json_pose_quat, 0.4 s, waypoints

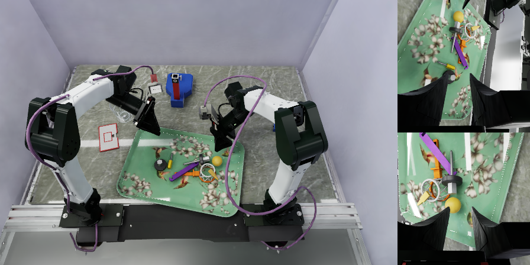R 243 -118 82, -23 65 -72, 94 -3 -33, 39. L 259 90 164, -23 -84 -49, -77 -16 62, 37. Camera -197 -38 878, 53 -2 -85, -1 -100 1
{"right": {"position": [0.243, -0.118, 0.082], "rotation": [0.347, -0.705, -0.603, -0.135], "gripper": 0.039}, "left": {"position": [0.259, 0.090, 0.164], "rotation": [0.490, 0.749, -0.427, 0.129], "gripper": 0.037}}

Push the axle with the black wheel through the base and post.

{"right": {"position": [0.226, -0.117, 0.082], "rotation": [0.380, -0.699, -0.594, -0.117]}, "left": {"position": [0.259, 0.089, 0.166], "rotation": [0.495, 0.743, -0.426, 0.144], "gripper": 0.038}}
